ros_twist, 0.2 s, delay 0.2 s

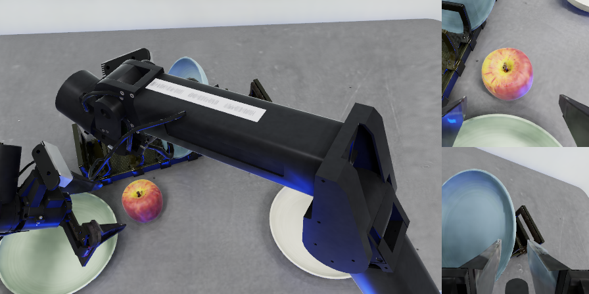R 405 6 198, 79 -42 -45, -19 -87 46, 26. L 277 152 83, 38 -66 -65, -86 -51 1, 90. Camera -46 -15 621, 63 -4 -78, -6 -100 0

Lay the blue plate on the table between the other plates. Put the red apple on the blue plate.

right_twist: {linear: {x: 0.093, y: -0.048, z: -0.052}, angular: {x: 0.01, y: -0.02, z: 0.00}}
right_gripper: {position: 0.020}
left_twist: {linear: {x: 0.068, y: -0.084, z: -0.092}, angular: {x: 0.00, y: 0.00, z: 0.00}}
left_gripper: {position: 0.090}
